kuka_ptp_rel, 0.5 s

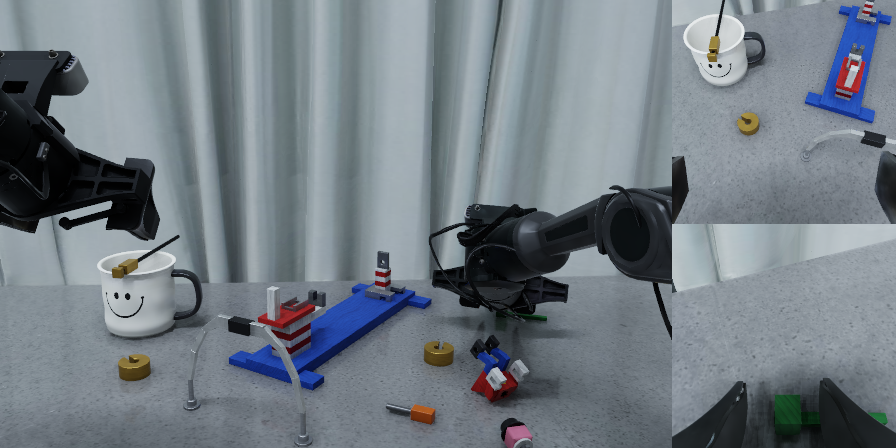R joints 19 125 -95 -75 33 95, 588 -214 30, 82 -28 -50, -33 -94 -1, 37. L joints -18 55 -62 3 49 -5, 280 215 219, 76 -19 -61, -24 -97 0, 100. Camera -287 31 369, 96 -3 -27, -3 -100 0

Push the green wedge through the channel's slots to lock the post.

R: PTP_REL {A1 0.00, A2 0.40, A3 0.27, A4 -0.97, A5 -0.17, A6 1.17}
R: GRIP(38.0)
L: GRIP(99.8)
